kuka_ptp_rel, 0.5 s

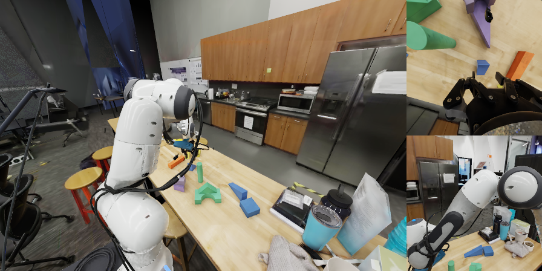R joints -5 24 25 -118 -16 141 27, 551 205 101, 1 0 -100, -8 100 0, 62. Camera -103 -315 688, 77 47 -44, 50 -86 -5

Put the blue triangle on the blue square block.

PTP_REL {A1 1.66, A2 4.54, A3 -2.09, A4 0.99, A5 -2.79, A6 3.22, A7 1.80}
GRIP(62.4)
